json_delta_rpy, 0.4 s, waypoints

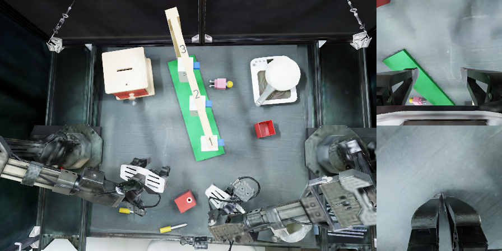R -131 -110 20, 36 -32 -88, -65 -76 1, 0. L -40 140 93, 28 -30 -91, 25 94 -23, 65. Camera 3 2 851, 11 5 -99, 1 -100 -5

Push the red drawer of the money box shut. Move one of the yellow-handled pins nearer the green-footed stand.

{"right": {"position": {"x": 4.1, "y": -2.9, "z": 13.4}, "rotation": {"roll": -0.1, "pitch": -1.1, "yaw": 6.2}, "grip": 0.55}, "left": {"position": {"x": -25.0, "y": -2.1, "z": -0.2}, "rotation": {"roll": 2.9, "pitch": 0.6, "yaw": -6.8}, "grip": 0.64}}
